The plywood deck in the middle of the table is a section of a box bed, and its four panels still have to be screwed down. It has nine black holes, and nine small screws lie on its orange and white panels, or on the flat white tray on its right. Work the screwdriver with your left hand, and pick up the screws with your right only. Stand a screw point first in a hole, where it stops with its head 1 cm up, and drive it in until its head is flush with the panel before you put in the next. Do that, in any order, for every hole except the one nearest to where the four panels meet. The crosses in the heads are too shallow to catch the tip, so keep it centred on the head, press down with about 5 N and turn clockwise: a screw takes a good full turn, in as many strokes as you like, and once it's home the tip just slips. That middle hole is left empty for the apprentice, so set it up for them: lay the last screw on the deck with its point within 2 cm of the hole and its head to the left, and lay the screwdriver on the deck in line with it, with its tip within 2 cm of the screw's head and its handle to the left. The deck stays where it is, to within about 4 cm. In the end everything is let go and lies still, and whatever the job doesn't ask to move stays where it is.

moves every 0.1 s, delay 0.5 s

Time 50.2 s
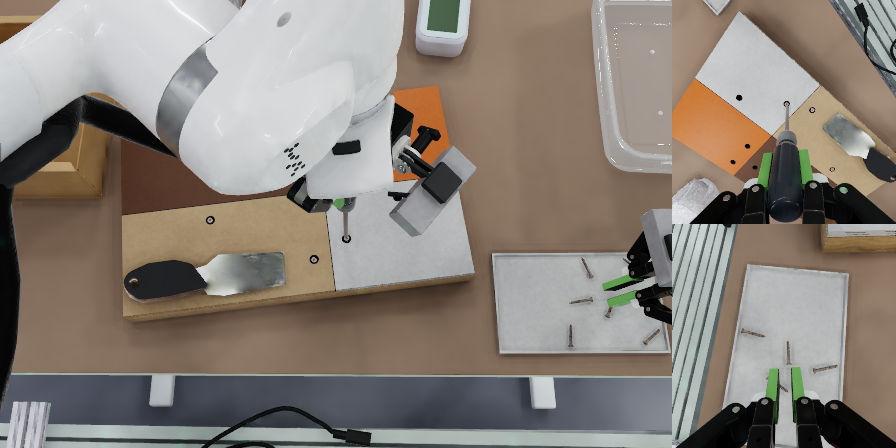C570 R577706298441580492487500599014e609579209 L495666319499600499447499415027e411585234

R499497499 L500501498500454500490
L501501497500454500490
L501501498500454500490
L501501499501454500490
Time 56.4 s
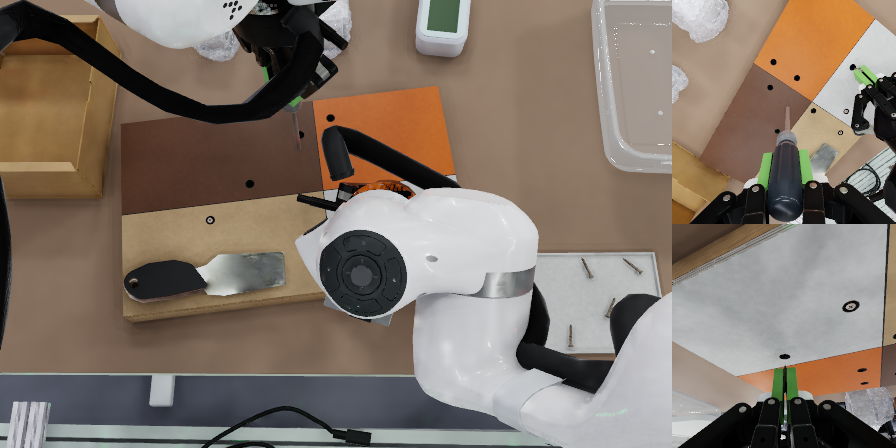C570 R512700330514584552404499528005e579584230 L481659344500600499571499430027e413589245

R499507501 L503500499500457500490
R500507501 L503500500500457500490
R499505501 L505500500500457500490
R500502501 L505500500499457500490
R499499501500499500514 L504500500499457500490
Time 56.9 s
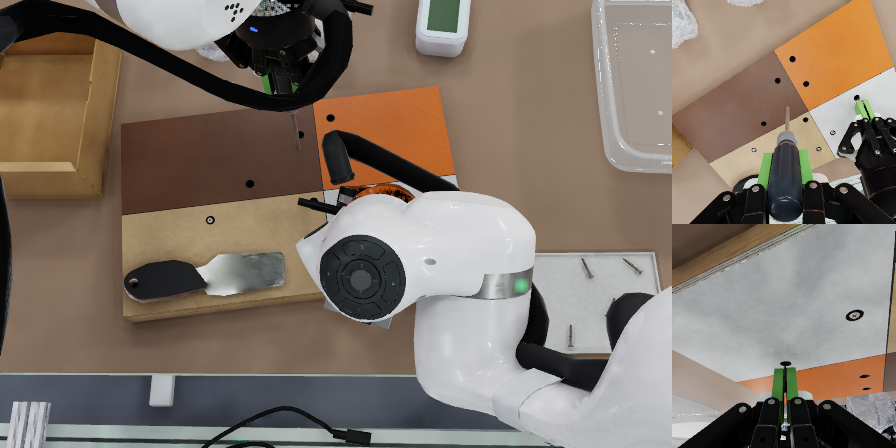C570 R512702330515584552404500528005e578584231 L481659344500600500597500477027e414589245

R500498501500499500509 L503499501500457500490
R500489501500500500509 L503499501500457500490
R500480500 L504500501500457500490
R518480491498513500493 L503500502499457500490
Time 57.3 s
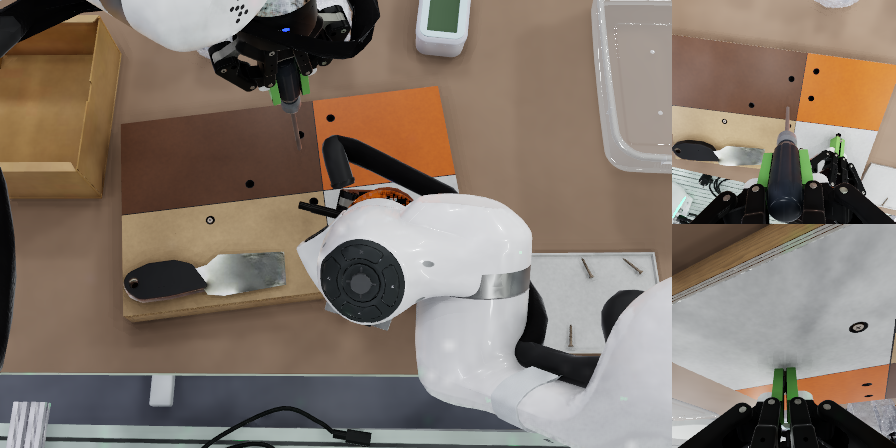C570 R512704330515584552404500528005e577585232 L483659343500600500591499541027e415589245

R535488481497526501495 L503500502499458500490
R544494475496533501500 L502500501500476500490
R543494476497535502500 L502500500500495500490
R541495478496536502500
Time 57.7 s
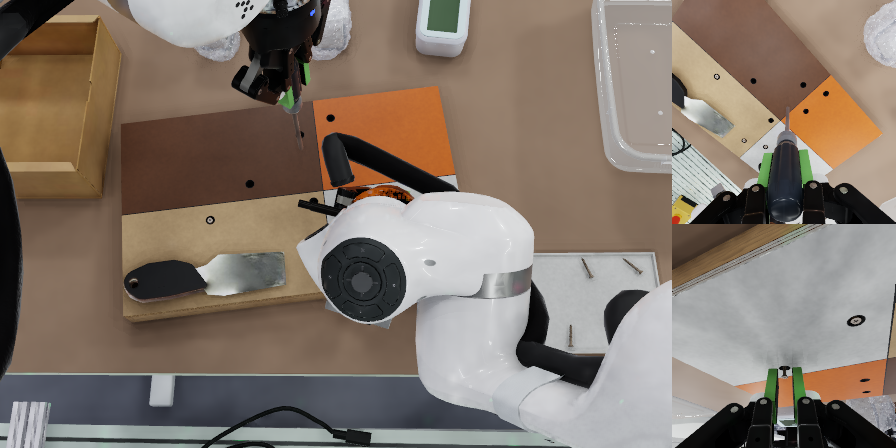C570 R512702330514584552404499527015e578584231 L483659344500600501547499588027e416590245

R538496478497536503500
R536497480497537503500
R535497480498536503500
R532498481498536503500
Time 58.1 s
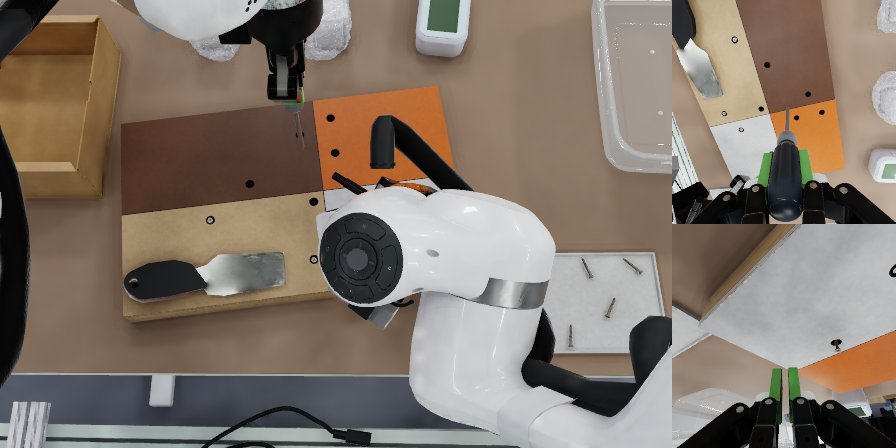C570 R527697323531586540422499562009e583582226 L484659345500600500503500600027e417590246

R532498480499536503500
R530499480499537503500 L518500494
R529500481500537503500 L536500487
R527501482500536502500 L548501482
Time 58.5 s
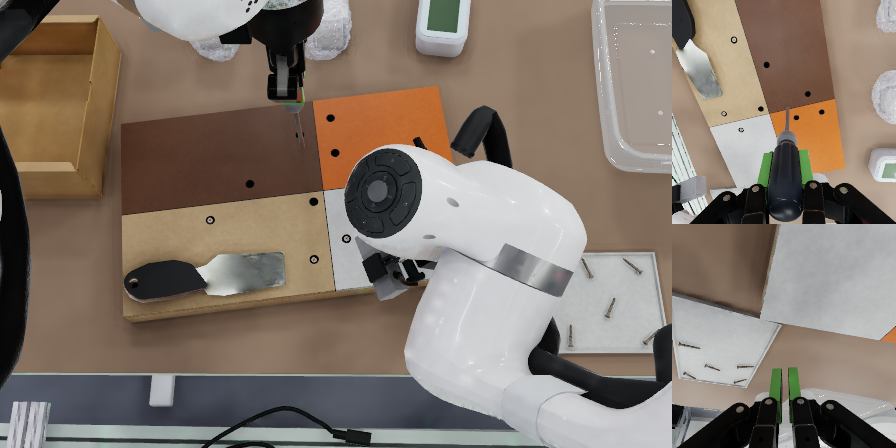C570 R543695314544588516467499594009e587581224 L484659345500600501504499600027e417590246

R526502482500536501500 L546502483
R524502482499537501500 L542504486
R523502483499536501500 L544506485
R522503485500536501500 L534511488
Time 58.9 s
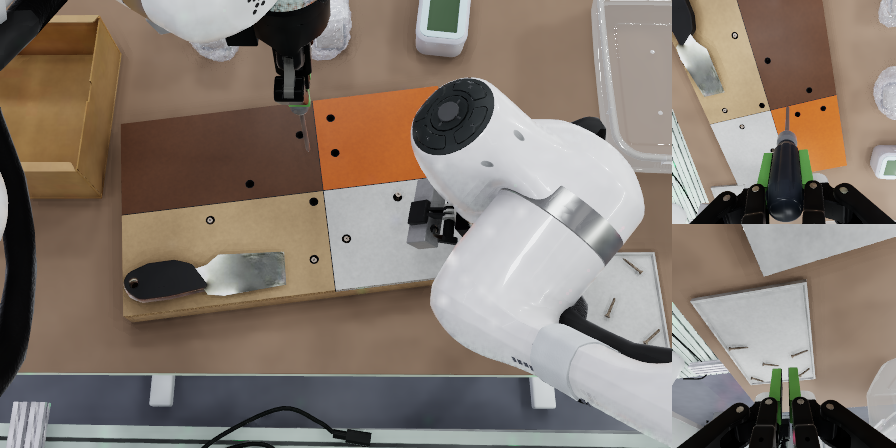C570 R557695305542590491523499597009e590580223 L488659343500600500504500600027e418591246

R521503485500536501500 L523514493
R520504485500537502500 L508509499
R519505487500537502500 L503502501
R516507488501536501500 L499498500
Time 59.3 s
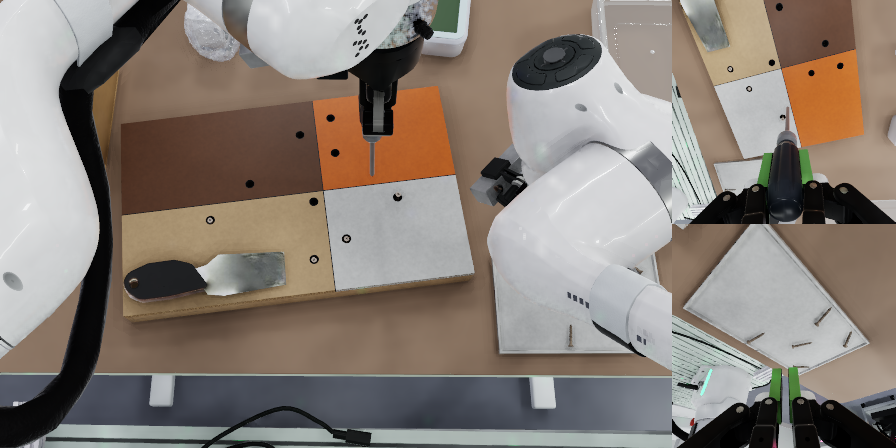C570 R569695298531590470571499570009e595579222 L508661335500600500504500600027e425594248

R515508489501536501500 L499498500
R513508491501537501500
R514509492500537501500
R511511493500536501500
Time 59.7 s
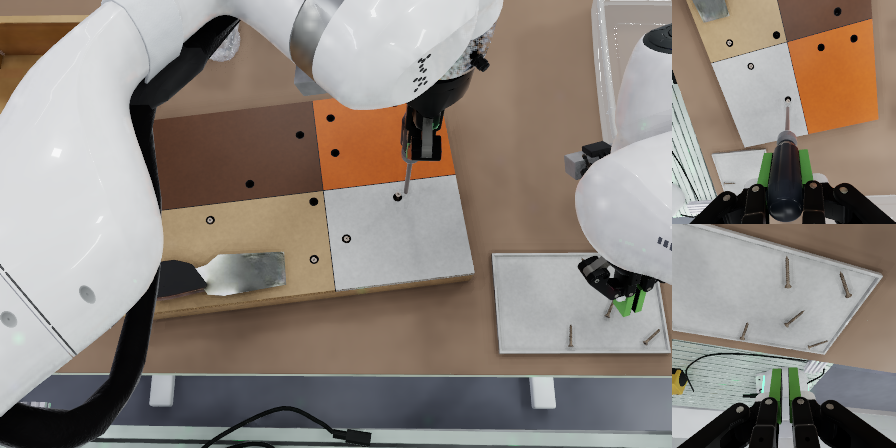C570 R578697292510590459598499522009e600579218 L517665332500600500504500600027e430597249

R508513495501536501500
R504513497502530501500e501501482
R500512499501524501500e498500487
R497507501500512501500
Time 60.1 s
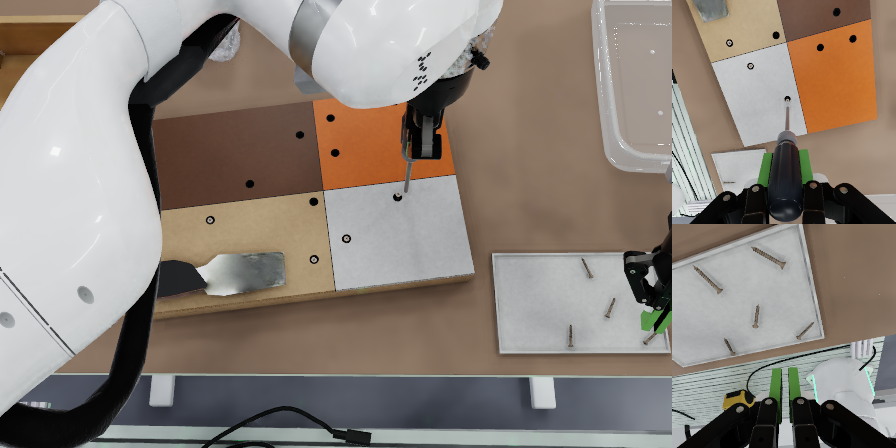C570 R585700287487591460594499466009e606579211 L517665332500600500504500600027e430597249

R498502502
R499499502
hold
hold
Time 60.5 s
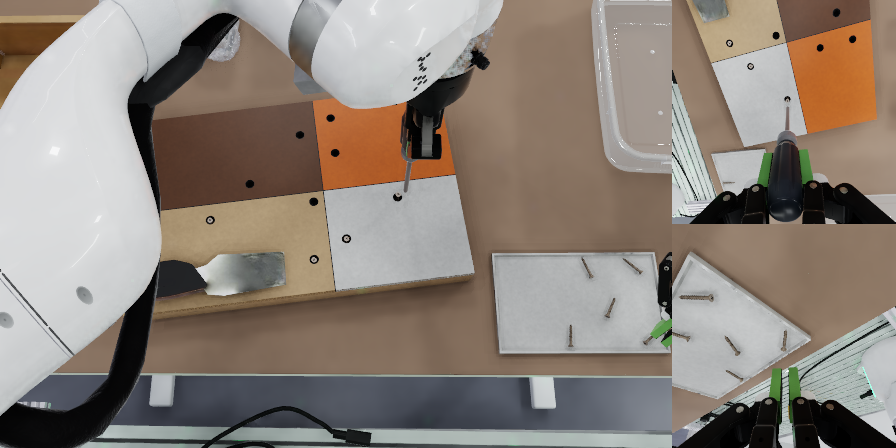C570 R589705285469591471567499426009e608579204 L516665332500600500504500600027e430597249

hold
hold
hold
hold
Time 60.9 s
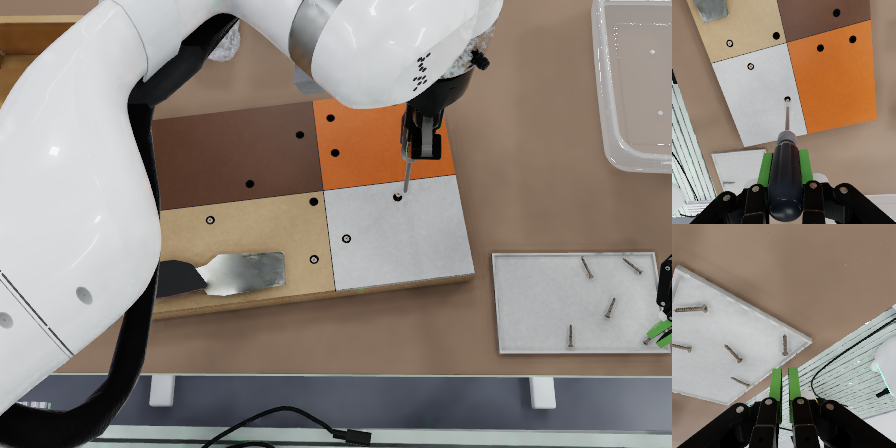C570 R589706285467591474562500422009e608579203 L516665332500600500504500600027e430597249

R503513501500501500500 L496502500
R506527502 L493504500
R505526502 L494506500
R501514502 L498506500
R499501501 L501505500
R500502499 L501504500
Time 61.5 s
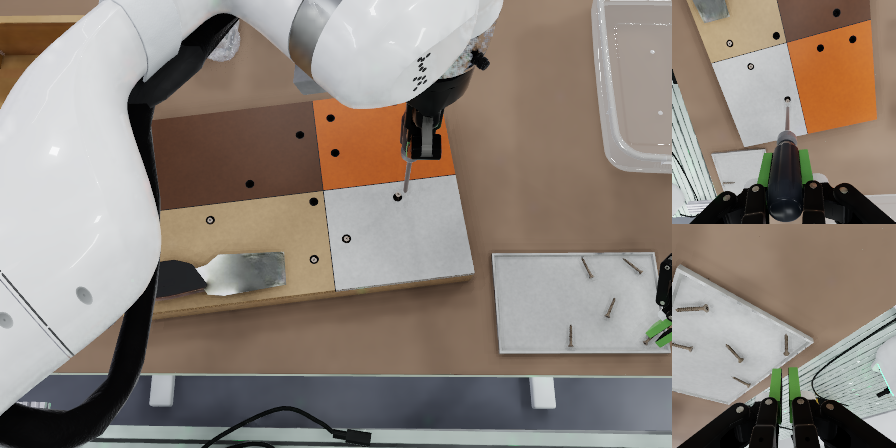C570 R589706286467591474562500422009e608579204 L516665332500600500503500600027e430597249

R500501500501500499490 L501505500500520500490
R500501500501500499490 L500505500500541500490
R500501499501500499492 L499505500500546500490
L498505500499546500490
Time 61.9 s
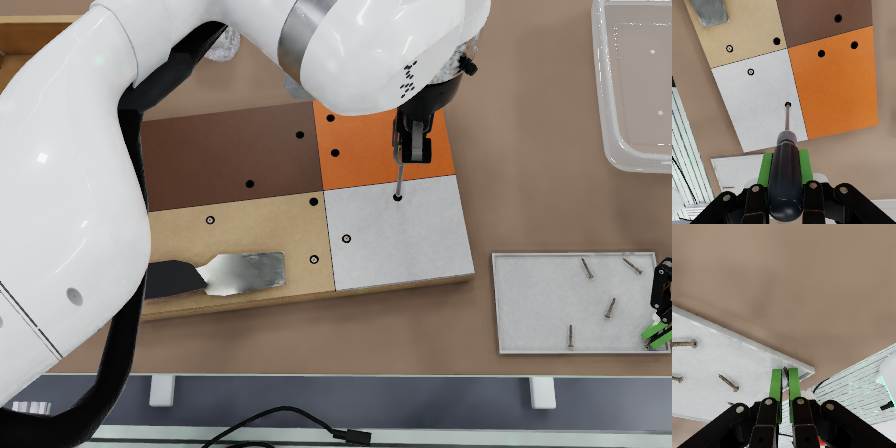C570 R590714286467590474562500421009e606579211 L514667332500600500503500600027e428596248

L499505500500546500490
L498505501499546500490
R500496499500493500497 L498505501499546500490
R499490499500486500497 L498505501499546500490
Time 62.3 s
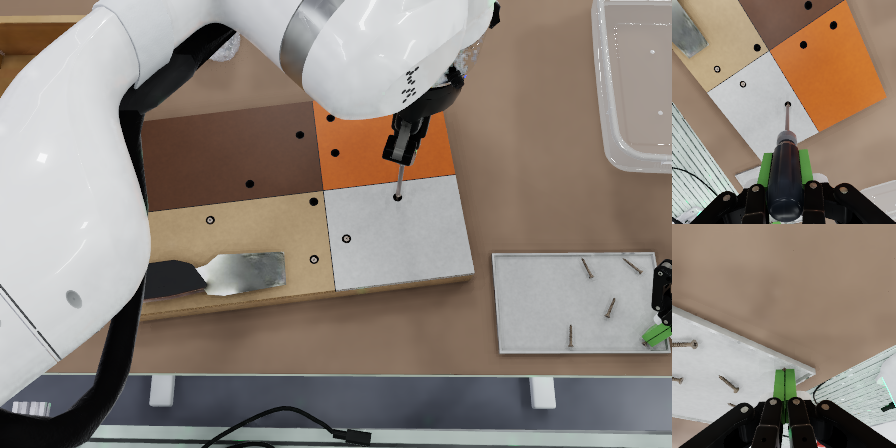C570 R590714286467591474562500421003e606579211 L514667331500600501542499591027e428596248

R498489500499473500497 L499505501500546500490
R499491501499462500497 L499505501500546500490
R500496501499458499497 L499505501500546500490
R500496502500459500497 L499505502499546500490
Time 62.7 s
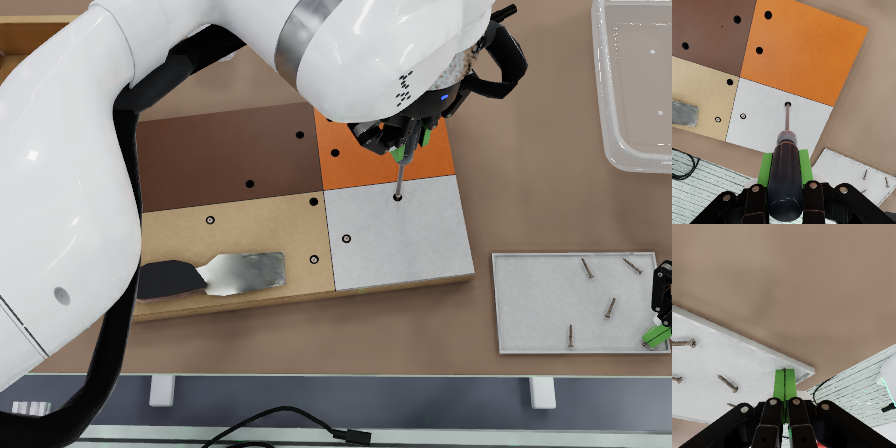C570 R590714286468591474563500423003e606579210 L514667331500600500591500542027e426595249

R500494501500460500497 L499505502499546500490
R501495501500459500497 L499505502499546500490
R500498502500459499497 L499505502499546500490
R499499503500460499497 L499505502499546500490
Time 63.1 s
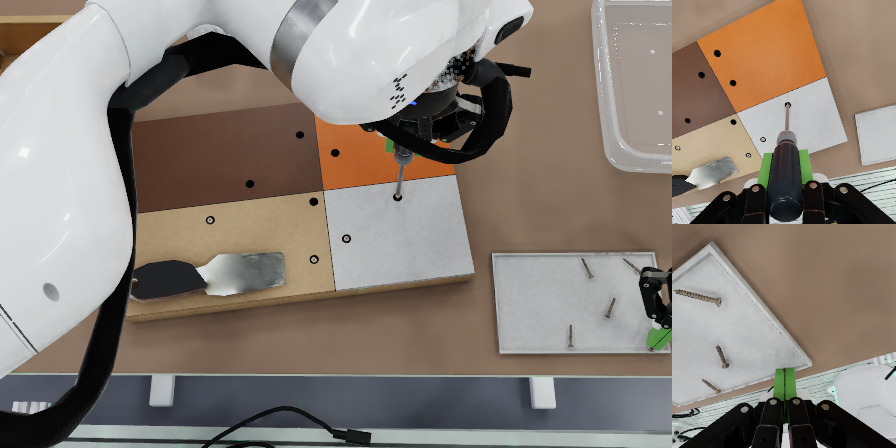C570 R590711285483591462591500458003e605579213 L513667331500600500596500473027e425595249

R499499503500459500497 L500505502499547500490
R499499503500459500497 L500505502499547500490
R500499502500460500497 L500505502499546500490
R500500503500459500497 L500505502499546500490
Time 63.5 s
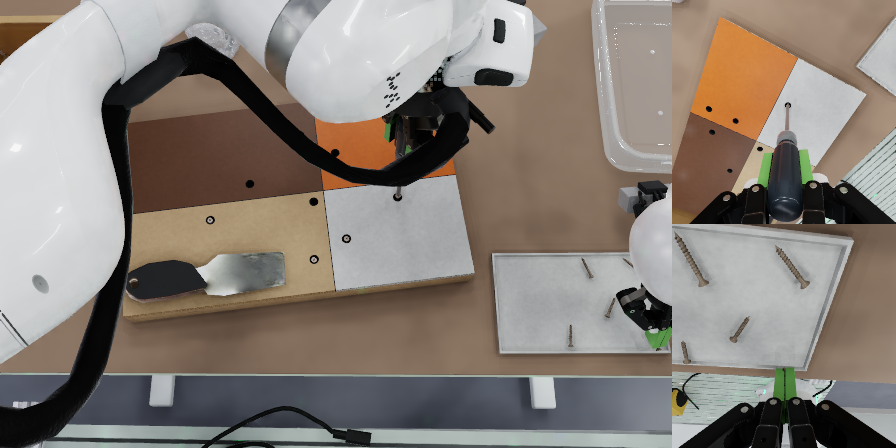C570 R589710285508591460598500520003e602579216 L512668331500600500555500417027e424595250

R500501503501459500497 L501505502499546500490
R499502503501460501497 L501505502499546500490
R499504502501470501497 L501505502499546500490
R500505502501481500497 L501505502499546500490
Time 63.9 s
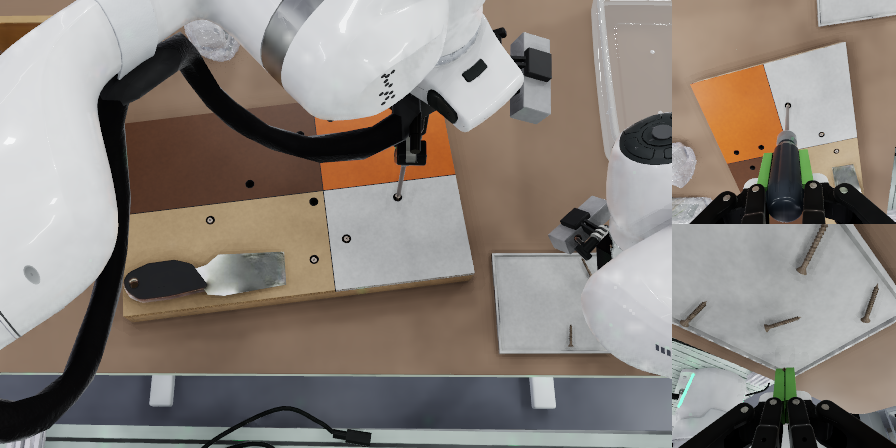C570 R589710286531591472567500574003e602578214 L512668332500600500487500401027e423595252

R500505503500491500497 L501505501500546500490
R499505502 L501505501499546500490
R500504502 L501499501499526500490
R500503502 L500492502499505500490
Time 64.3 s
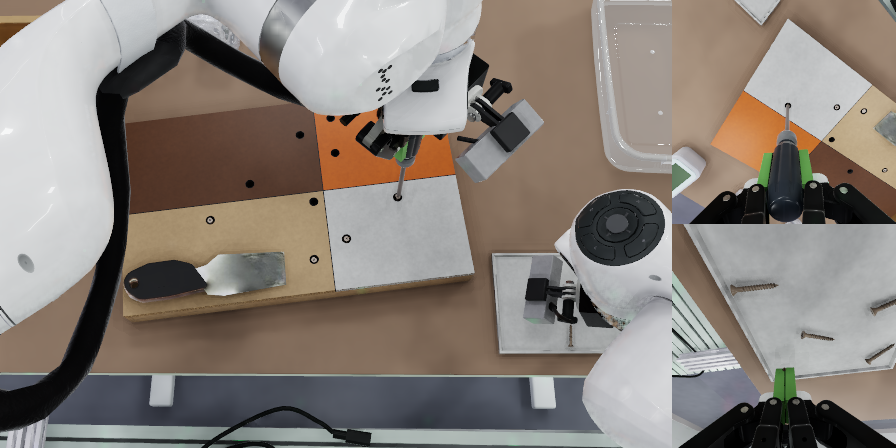C570 R588711287541591494514500599003e605578207 L513668333500600500426500433027e422596253

R500501502 L500493500500479500490
R501500502 L500496499500459501490
R501499502500501500514 L500502497499454500490
R501498502500501500512 L500502498500454500490
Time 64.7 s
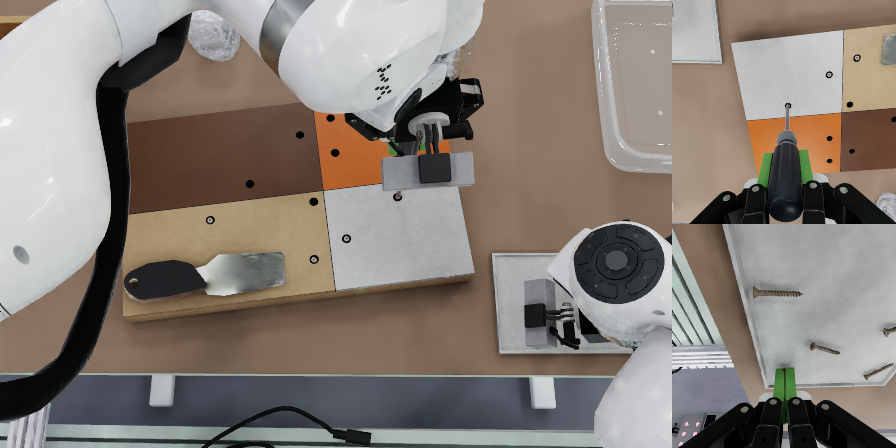C570 R588713287541591500502499600003e606579205 L513668333500600500400500491027e421597255

R500492502500500500511 L498500499500454500490
R500486501 L499499498500454500490
R503484500500500511500 L501500498500454499490
R506486499499500523500 L500501498500454500490
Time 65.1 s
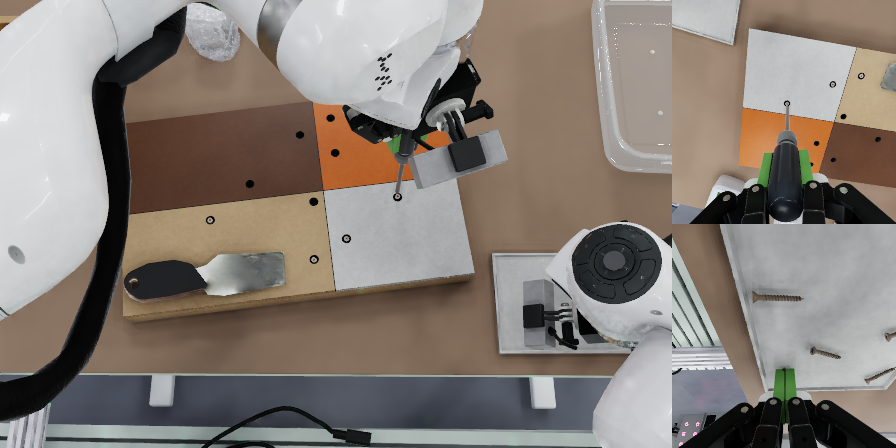C570 R588714288541591500502500600003e606579206 L513666333499600500411499455027e422596254

R512490499499500532500 L500501497500454500490
R511493498500500533500 L501501497500454500490
R507496499500500534500 L500500498500454500490
R507496499499499534500 L500500498500454500490
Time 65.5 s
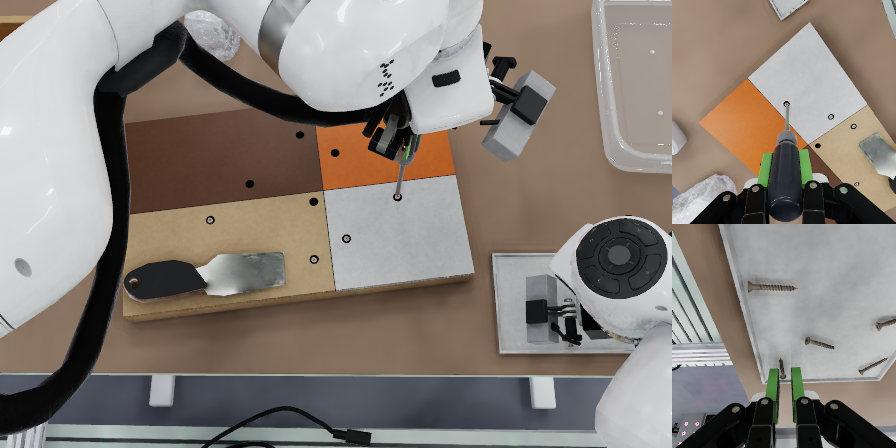C570 R588711288540592500502499600014e608579202 L512666332499600499461499408027e422596252

R507497500499499535500 L501500497500454500490
R506497501500499535500 L502500497500455499490
R505499501500499534500 L501500498500455499490
R505500501500499534500e538523508 L501500498500454500490
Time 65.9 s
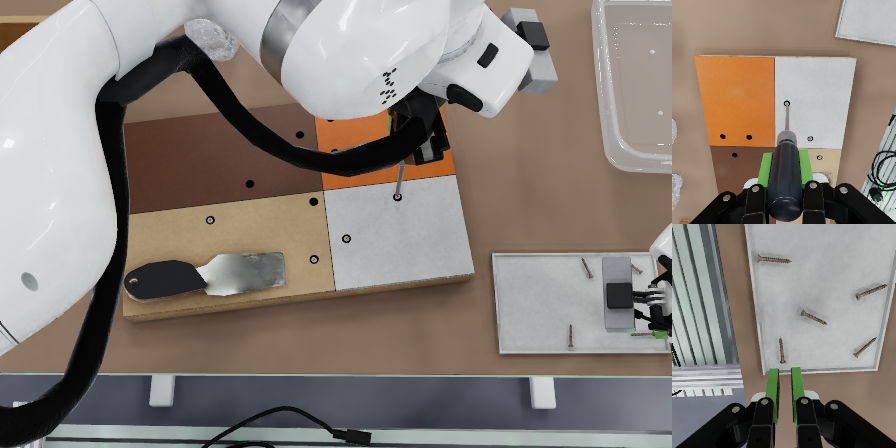C570 R591707288497600501503499600014e624586187 L512667331500600500531500405027e423595250

R504501502499499529500e533520513 L501500498500474500490
R504502503500499523500 L502500498500495500490
R500500502500499512500
R499499501500500504500
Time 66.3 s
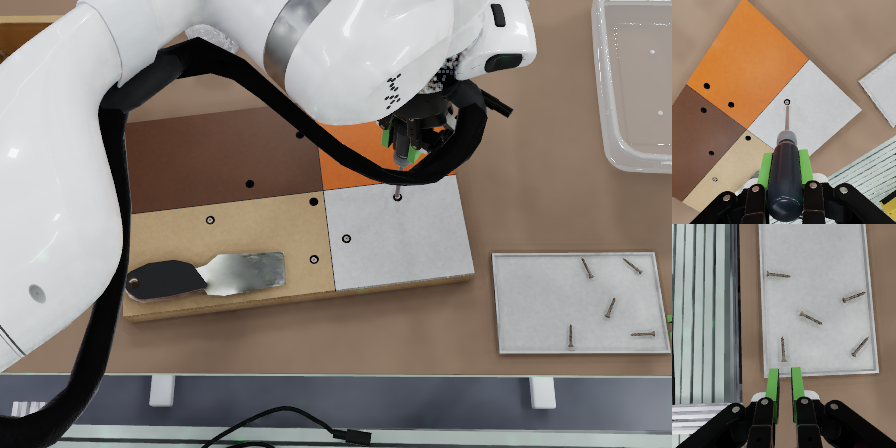C570 R595706288450586502503499600014e640595180 L512666330500600500585500448027e424594249

R500498500
hold
hold
hold
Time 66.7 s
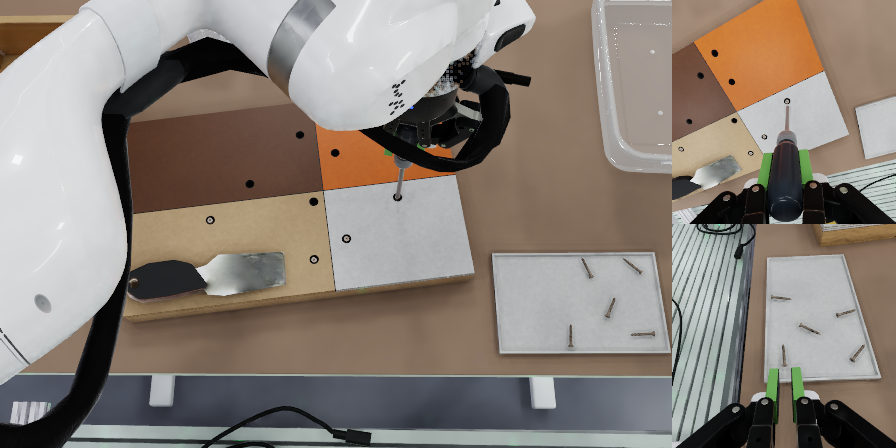C570 R596706288422562502503500600014e652603183 L513666329500600500597500477027e425594248

hold
hold
hold
R489503499500499500500 L501502503
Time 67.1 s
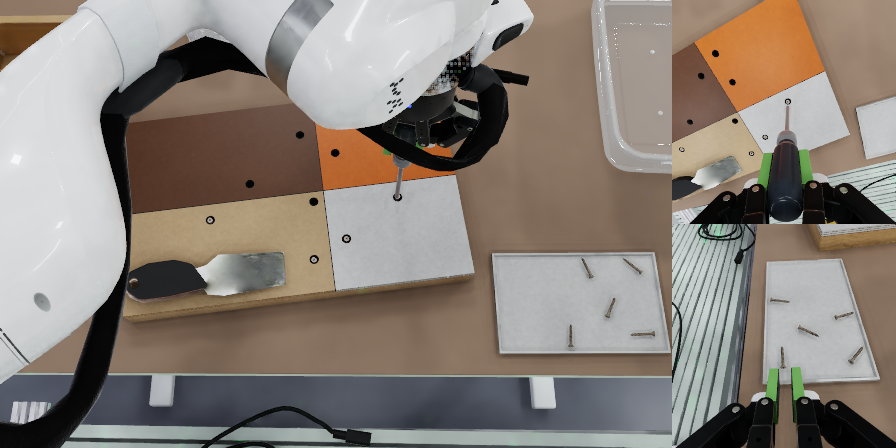C570 R596706288421561502503500600014e653604183 L512667329500600500597500476027e425594248

R478508498500497500500 L502504504
R475513499500496500500 L502506504
R482514501500497500500 L501506502
R494512502 L500504501
R499509501 L499505500
R501506501 L499505500500520500490
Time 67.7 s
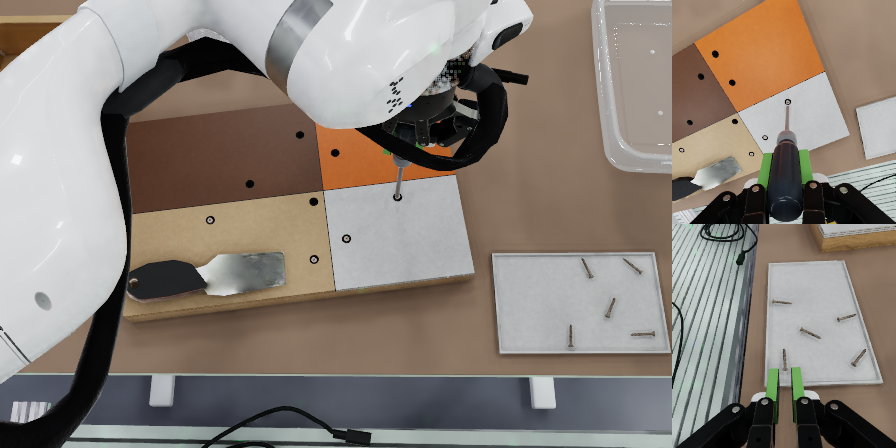C570 R594707287421561501501500600014e654604184 L512667330500600500597500476027e425594248

R500502501 L498505501500540500490
R500501501500500499485 L498505502499546500490
R500501500500500499485 L498505502500546500490
R500501500500500499487 L499505502500546501490
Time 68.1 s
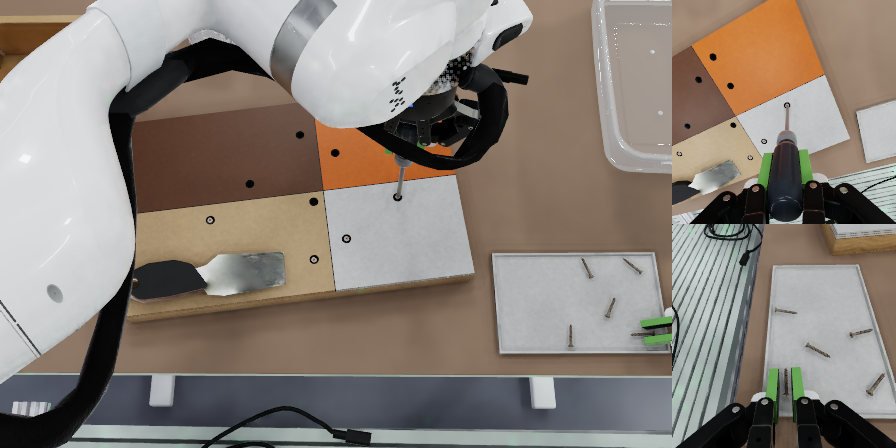C570 R588711287420561498498500600014e656605190 L513668331501600500597499476027e425595249

R500501500500500499494 L499505502500546501490
R500501500500500500494 L499505503500546500490
R500501500500500500494 L499505503499546500490
L500505503500546500490
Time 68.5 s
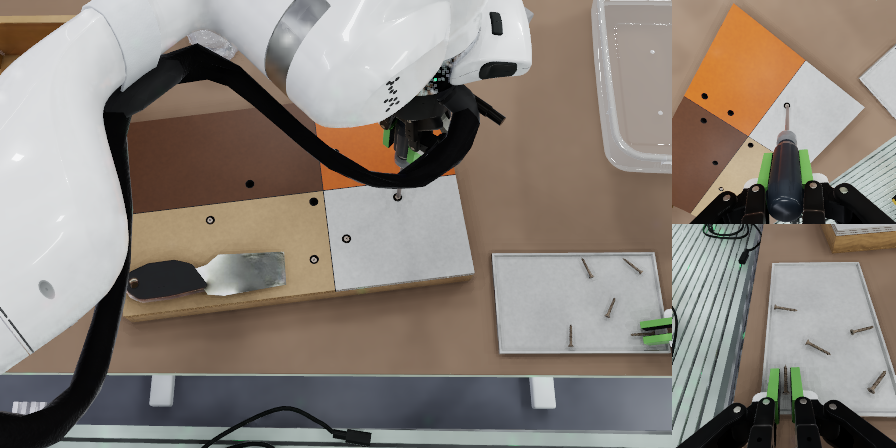C570 R588712287420560498498500600009e657605191 L512669331501600499569499427027e424595249

L501505503500546501490
L501504503500546500490
L501504503499545500490
L501505503499545500490
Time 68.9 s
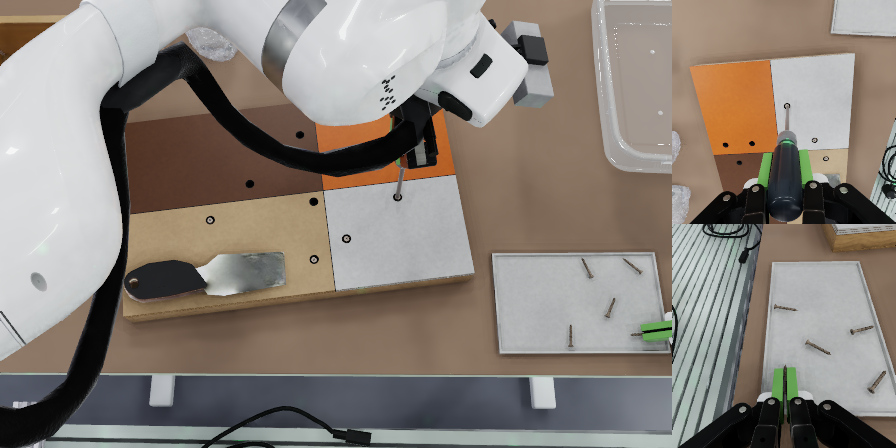C570 R588712287421561498498500600005e657604191 L512669332500600499505499400027e423595250

L501504502500546501490
L501504501500546501490
L501505501500546501490
R495487503500500495494 L500498501499526500490
